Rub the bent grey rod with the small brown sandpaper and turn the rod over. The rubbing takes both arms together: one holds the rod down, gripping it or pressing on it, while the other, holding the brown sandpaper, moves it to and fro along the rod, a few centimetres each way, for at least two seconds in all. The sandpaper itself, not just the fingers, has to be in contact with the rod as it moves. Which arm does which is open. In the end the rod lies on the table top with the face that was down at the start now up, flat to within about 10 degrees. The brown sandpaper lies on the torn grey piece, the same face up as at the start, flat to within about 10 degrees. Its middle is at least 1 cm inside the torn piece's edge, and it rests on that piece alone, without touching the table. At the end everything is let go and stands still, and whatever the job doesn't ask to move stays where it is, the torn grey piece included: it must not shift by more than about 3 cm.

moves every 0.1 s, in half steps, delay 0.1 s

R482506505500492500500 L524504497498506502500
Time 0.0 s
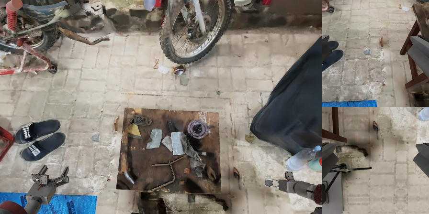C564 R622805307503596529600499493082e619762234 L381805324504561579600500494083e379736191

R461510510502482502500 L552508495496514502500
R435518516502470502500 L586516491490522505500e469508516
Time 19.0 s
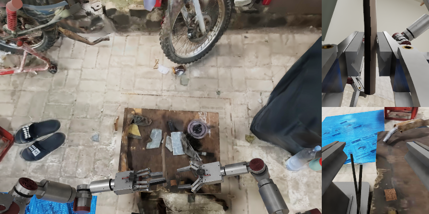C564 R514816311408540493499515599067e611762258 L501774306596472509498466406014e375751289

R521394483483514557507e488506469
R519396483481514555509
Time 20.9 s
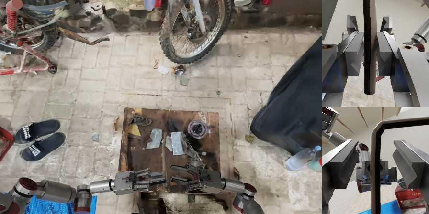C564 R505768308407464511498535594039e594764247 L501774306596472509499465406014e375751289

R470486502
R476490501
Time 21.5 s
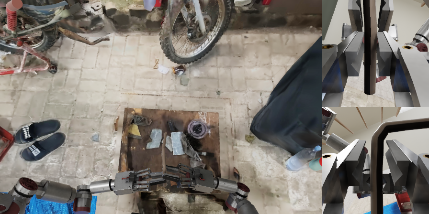C564 R498765309407464512498535594024e590763246 L501774306596472509499465406014e375751289

R500500500502502500487
R500500500502502500487
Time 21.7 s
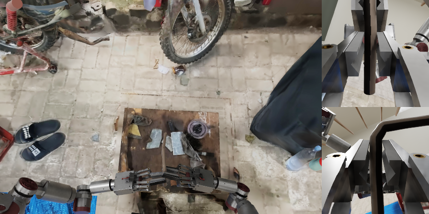C564 R498765309407464512498537593015e590763246 L500774306595472509499466406014e375750289

R500500500502500500487
hold
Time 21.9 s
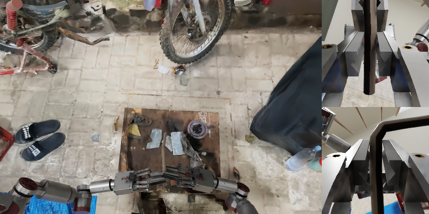C564 R498765309407464512498537593015e590763246 L500774306595472509499466406014e375750289

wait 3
L500500498500500500528
L500502498500500500528
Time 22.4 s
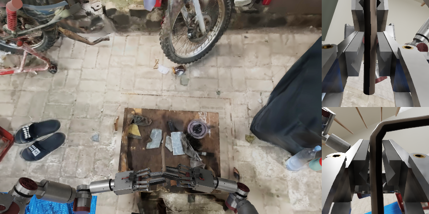C564 R498765309407464512498536593015e590763246 L500774306595472509499465406017e375750289

L500500500500500500522
hold
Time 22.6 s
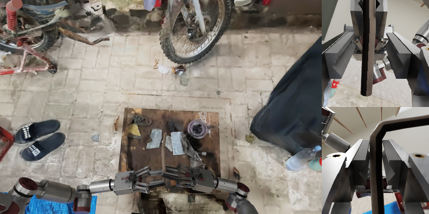C564 R498765309407464512499536593015e590763246 L500774306595472509498465406039e375750289

hold
hold
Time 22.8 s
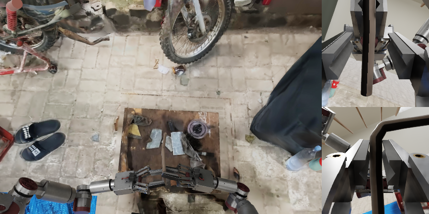C564 R498765309407464512498536593015e590763246 L500774306595471509498465406041e375750289

hold
L476508497500500500512
L454516497500500500512
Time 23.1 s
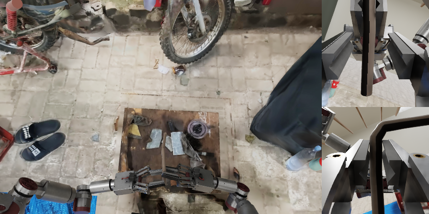C564 R498765309407464512498536593015e590763246 L500774305595471509498465406043e374750289

R516510497 L456540501503500514516
R534518496 L464556504505502526510
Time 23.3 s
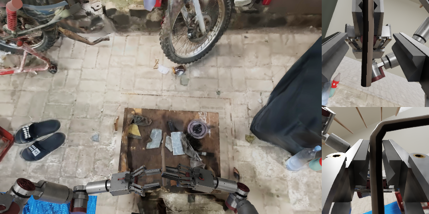C564 R498765309407464512498536593015e590763246 L495776305596473509499465406054e372750289

R534534500501500484490 L481572511508504538509
R526546505500500468490 L495582516511504545500
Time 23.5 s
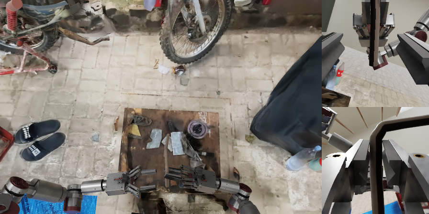C564 R501768309407466512498536593015e592764246 L492784305598484507501467406061e367747290

R526564505502500458490 L499584520511504547506e463470514
R528576504503500452490 L501584520511502547500e472478508
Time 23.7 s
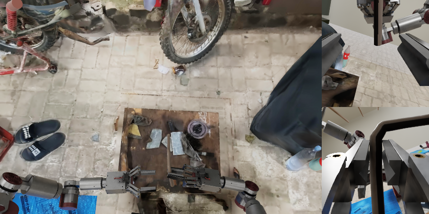C564 R504773310403479511503536593015e597765243 L492793306600501505505472404065e363743292

R530576504505500450490 L501584518511502547506
R530576504505500450490 L501584514509504548500
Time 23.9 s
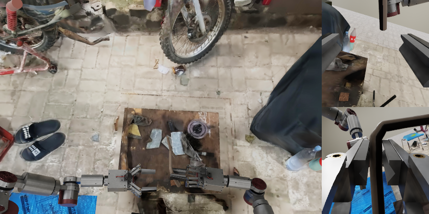C564 R507781310401497511509534593015e602765240 L493802308598519504508477403068e360741293

R530576506503500450490 L503580518511504545506
R530576506503500450490 L505582516509504546505
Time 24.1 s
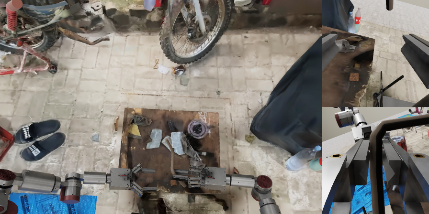C564 R510789311402515511516532594015e607765239 L492812310593537504511484402071e360740294

R531574508505498450490 L507580512509504546506
R531574508505498450490 L506582508509504546500
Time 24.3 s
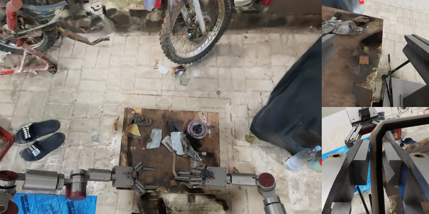C564 R513797310406533510521529594015e611765240 L492821313585553505512490401075e363743293

R531572510505498450490e505498524 L512574505508502544506
R531570510505498450490e494500528 L518564505508504544505
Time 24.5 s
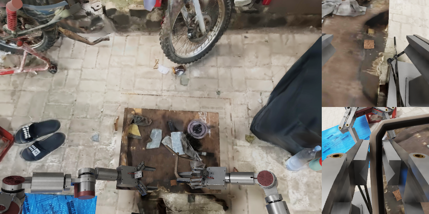C564 R517806311414551511526524594015e613765242 L492830314574567506512495401078e369747291

R531570512505498452490 L530566504505504526500e585510513
R529568512505498452490 L543566510502502508500
